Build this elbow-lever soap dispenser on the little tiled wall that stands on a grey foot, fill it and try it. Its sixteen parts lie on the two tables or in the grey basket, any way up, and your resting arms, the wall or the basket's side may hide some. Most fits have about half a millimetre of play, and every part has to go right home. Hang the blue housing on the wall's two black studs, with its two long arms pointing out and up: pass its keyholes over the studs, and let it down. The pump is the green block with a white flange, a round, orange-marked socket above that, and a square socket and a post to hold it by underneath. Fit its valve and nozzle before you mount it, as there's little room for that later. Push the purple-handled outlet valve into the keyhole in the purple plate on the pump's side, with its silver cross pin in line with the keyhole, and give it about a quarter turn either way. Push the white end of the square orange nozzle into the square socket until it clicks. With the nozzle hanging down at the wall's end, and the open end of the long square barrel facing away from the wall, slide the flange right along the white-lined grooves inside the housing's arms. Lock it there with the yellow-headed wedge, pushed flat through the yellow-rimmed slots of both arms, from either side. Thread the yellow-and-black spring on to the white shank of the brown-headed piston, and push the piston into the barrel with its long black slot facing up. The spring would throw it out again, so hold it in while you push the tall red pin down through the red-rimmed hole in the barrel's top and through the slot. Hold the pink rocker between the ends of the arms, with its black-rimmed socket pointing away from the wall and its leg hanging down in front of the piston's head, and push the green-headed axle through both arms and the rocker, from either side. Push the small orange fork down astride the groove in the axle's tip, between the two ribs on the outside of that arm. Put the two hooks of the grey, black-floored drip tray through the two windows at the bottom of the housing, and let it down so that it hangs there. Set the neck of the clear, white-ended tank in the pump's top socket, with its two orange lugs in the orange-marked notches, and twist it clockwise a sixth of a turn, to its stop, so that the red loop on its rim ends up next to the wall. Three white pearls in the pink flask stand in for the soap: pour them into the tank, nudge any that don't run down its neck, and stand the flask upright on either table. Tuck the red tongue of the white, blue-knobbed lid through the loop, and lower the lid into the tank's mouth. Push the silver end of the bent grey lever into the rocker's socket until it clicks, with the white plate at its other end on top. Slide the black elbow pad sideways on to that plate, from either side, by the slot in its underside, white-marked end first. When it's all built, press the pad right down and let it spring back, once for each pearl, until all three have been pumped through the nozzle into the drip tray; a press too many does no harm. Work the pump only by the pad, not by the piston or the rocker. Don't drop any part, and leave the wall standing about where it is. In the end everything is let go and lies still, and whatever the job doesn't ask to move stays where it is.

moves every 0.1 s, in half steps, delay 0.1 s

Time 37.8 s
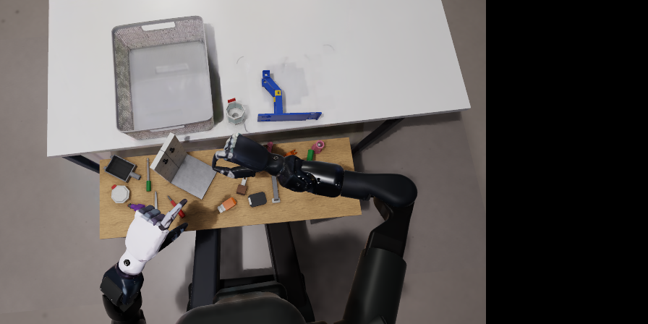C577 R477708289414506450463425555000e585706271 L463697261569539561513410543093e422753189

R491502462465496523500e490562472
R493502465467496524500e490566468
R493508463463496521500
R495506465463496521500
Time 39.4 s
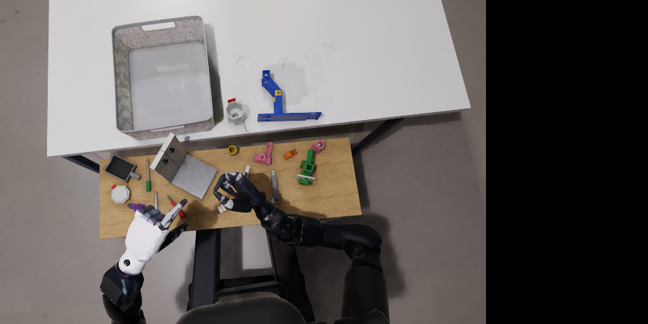C577 R480705276437424485493487599000e576742244 L463697261569539561513410543093e422753189

R521500491466504526500e475548418
R521502491466506526500e470550407
R518514484462504525500
R520516487464504525500
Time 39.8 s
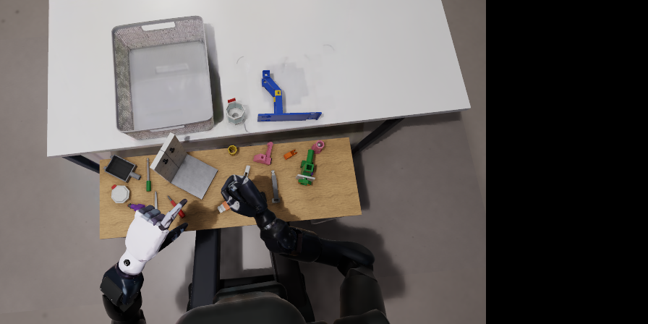C577 R485704276451413505497508600000e573749232 L463697261569539561513410543093e422753189

R525510493469506524500e473530418
R525508495473506521500e471526417
R515510490476502517500
R511510491480502515500
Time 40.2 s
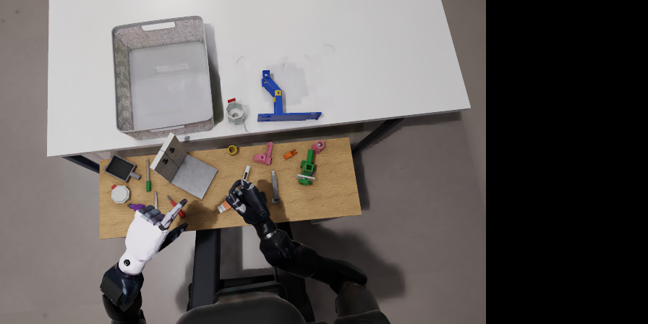C577 R489706275464410526497529596000e568754218 L463697261569539561513410543093e422753189

R515506496484504514500e477512446
R514506498484504512500e473512444
R511508493484502512500
R509506493488502513500
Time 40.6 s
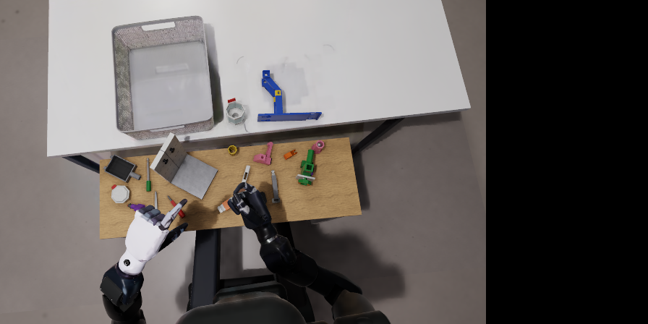C577 R492708275472411536497538592000e565755211 L463697261569539561513411543093e422753189

R508502497493502507500
R504498497e491502481
R502498498e492502485
hold
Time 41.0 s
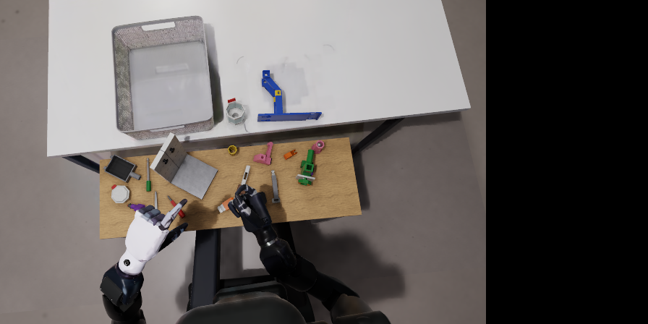C577 R493708275474411539497541591000e563756208 L463697261569539561513411543093e422753189

hold
hold
hold
hold
hold
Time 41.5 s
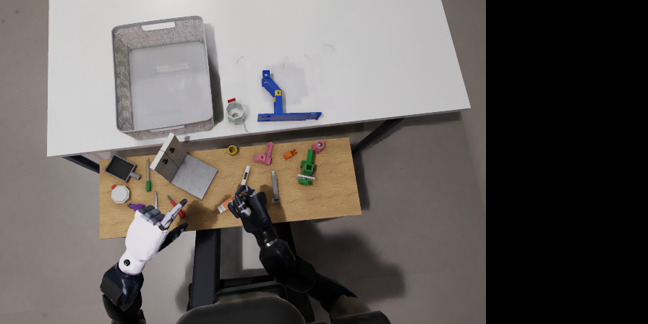C577 R493708274475411539496541591000e564756206 L463697261569539561513411543093e422753189

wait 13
R513514492506500497536
R524528485509500493536
R523532491505502493520
R503520494514500484505e513498482
R483506492525496477500e502500498
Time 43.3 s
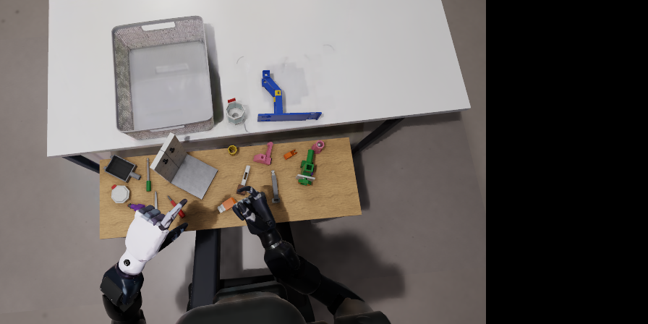C577 R495710272470409530498532595030e567755204 L463697261569539561513411543093e422753189

R475504491523496477500
R477502493521496481500
R482498496520496485500
R490500499511498491500
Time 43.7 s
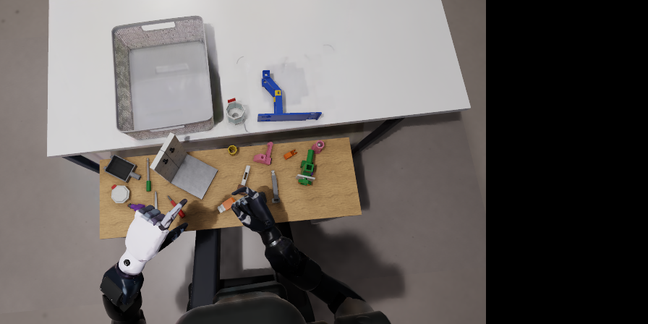C577 R491711270458411516499518598030e568755205 L463697261569539561513411543093e422753189

R492500501511498491500e497500504
R488500496516498488500e497500504
R486502496516498488500
R485502494514496488500
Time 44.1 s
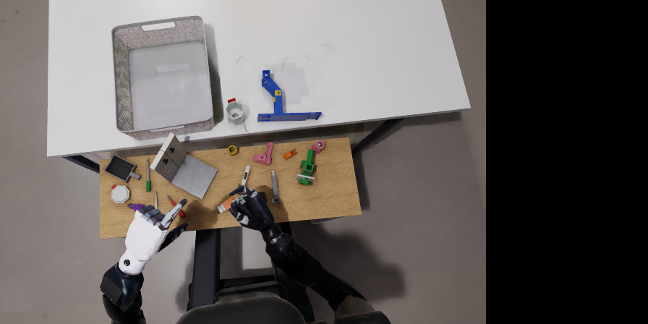C577 R489711269452413507498509600030e568755207 L463697261569539561513411543093e422753189

R492500499509498493500
hold
hold
hold
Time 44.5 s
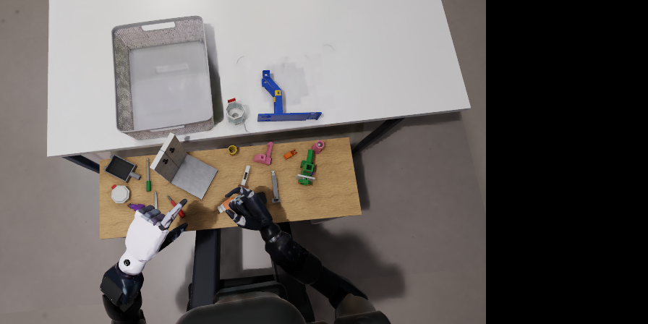C577 R488711269449414504498506600030e569755208 L463697261569539561513411543093e422753189

hold
hold
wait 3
R488504496513498490500
R479506491527496481500
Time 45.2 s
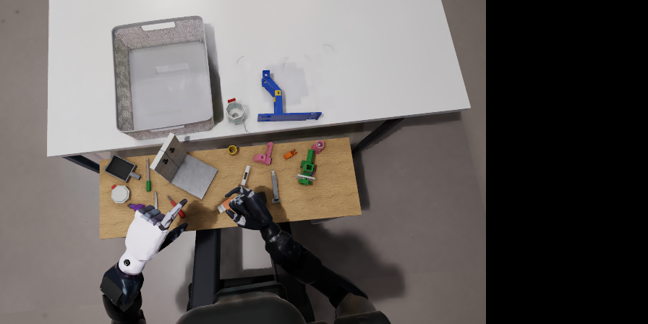C577 R488711269448415502497504600030e569755209 L463697261569539561513411543093e422753189

R477510493529496478500
R478510495531496476500
R480514495531496476500
R482516498531496476500e508492531
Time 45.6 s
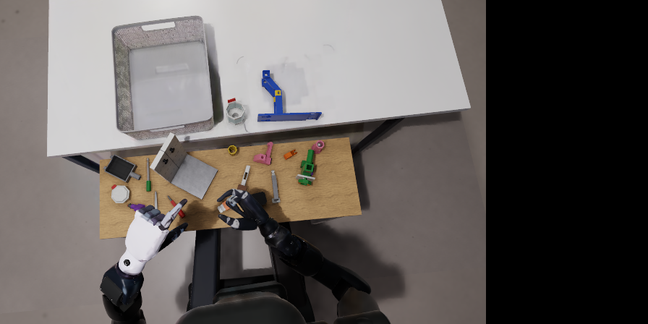C577 R483713266435426483494483598030e571754215 L463697261569539561513411543093e422753189

R482518498530494476500e508492529
R484520498529496478500
R486522500531496478500
R488524502531496478500
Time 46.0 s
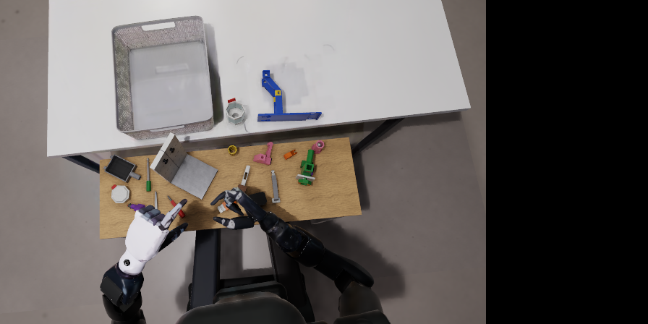C577 R479718264424445464485461591030e573752222 L463697261569539561513411543093e422753189

R489526505531496476500
R491526507531496476500
R495526509531496476500
R496528512530496476500
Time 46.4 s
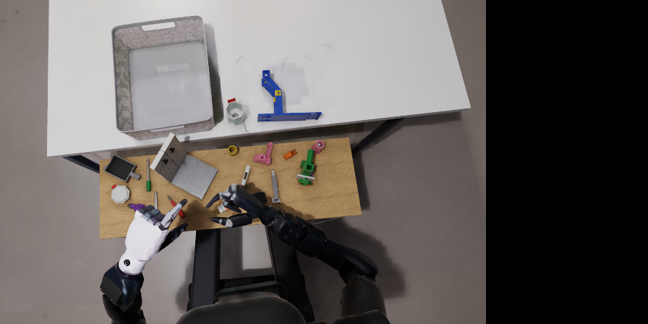C577 R476724265418468452475446580030e576749229 L463697261569539561513411543093e422753189

R500530514531496476500
R502530518531496476500
R505532523531496476500
R505532523531498478500
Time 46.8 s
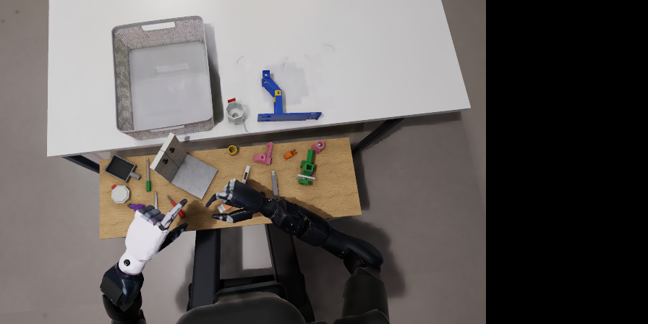C577 R476730266416490446464436568030e578746235 L463697261569539561513411543093e422753189

R508532527531498476500
R510530528530498476500e520466547
R514528534531498476500
R518526543533500476500
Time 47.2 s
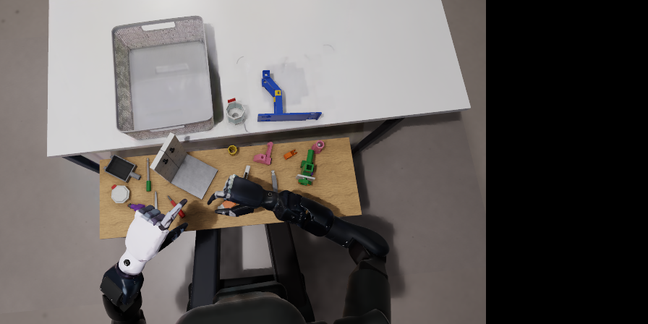C577 R477738269419516444450430552030e581741242 L463697261569539561513411543093e422753189

R522524547533500476500
R522524543531498476500e520452549
R524524546531498476500e521446551
R528516560533502476500
